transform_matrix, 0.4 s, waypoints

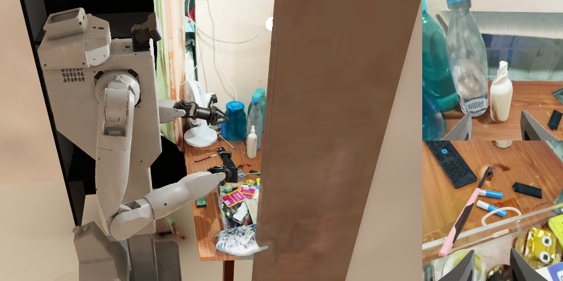R 446 -14 88, 43 70 -57, 90 -40 19, 29. L 456 244 231, 95 1 -31, 1 -100 0, 41. Camera 144 -1528 1330, 11 82 -56, 99 -13 0
right matrix: 0.099 0.897 0.430 0.446 0.594 -0.400 0.698 -0.014 0.798 0.187 -0.573 0.088; gripper: 0.029
left matrix: 0.306 0.009 0.952 0.456 0.007 -1.000 0.007 0.244 0.952 0.005 -0.306 0.231; gripper: 0.041

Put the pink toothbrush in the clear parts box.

right matrix: 0.160 0.736 0.658 0.448 0.820 -0.470 0.326 0.089 0.549 0.487 -0.679 0.069; gripper: 0.031
left matrix: 0.308 0.011 0.951 0.456 0.011 -1.000 0.008 0.244 0.951 0.008 -0.308 0.231
